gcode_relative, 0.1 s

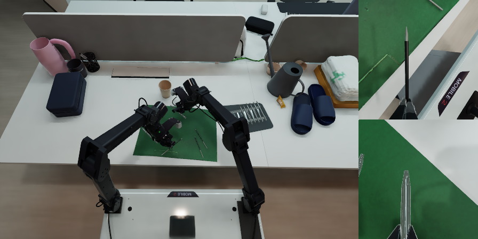R 469 20 59, 15 52 -84, 62 -71 -33, 9. L 240 53 113, -23 -45 -86, -65 -59 49, 2. Camera -102 11 958, 49 0 -87, 0 -100 0

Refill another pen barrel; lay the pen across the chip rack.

T1 G91 G1 X-8.3 Y-6.9 Z2.1 A1.1 B1.7 C-5.1 S0.0
T2 G91 G1 X0.0 Y0.0 Z0.0 A0.0 B0.0 C0.0 S0.0
